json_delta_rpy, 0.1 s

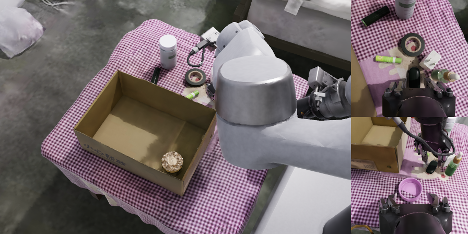R 354 -57 52, 62 17 -77, 26 -97 -1, 73. L 493 -102 19, 17 -19 -97, -29 -95 13, 40. Camera 284 457 869, 27 -43 -86, -85 -53 0

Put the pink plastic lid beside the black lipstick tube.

{"right": {"position": {"x": 4.2, "y": 2.6, "z": -5.8}, "rotation": {"roll": 0.2, "pitch": 0.1, "yaw": -0.1}, "grip": 1.00}, "left": {"position": {"x": 0.5, "y": -0.7, "z": 2.4}, "grip": 0.49}}
